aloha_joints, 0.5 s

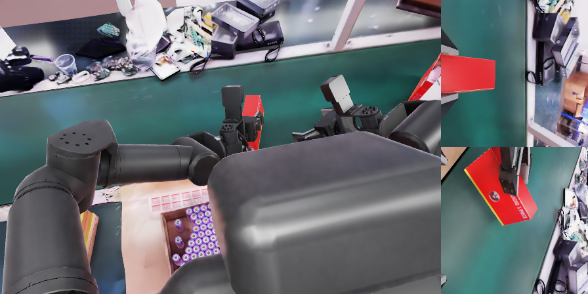R joints 2 -46 5 -127 -48 61 0, 433 -227 153, 61 36 -71, 51 -86 -1, 107. L joints 110 162 66 -89 102 -19 41, 511 -95 118, 72 -43 -54, -35 -90 26, 44. Camera 16 78 852, 48 -9 -87, -18 -98 0
[1.924, 2.819, 1.150, -1.545, 1.775, -0.333, 0.712, 0.41, 0.039, -0.797, 0.081, -2.221, -0.831, 1.067, -0.003, 1.00]

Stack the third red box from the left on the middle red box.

[1.896, 2.741, 1.151, -1.569, 1.775, -0.292, 0.658, 0.36, 0.039, -0.797, 0.081, -2.221, -0.831, 1.067, -0.003, 1.00]
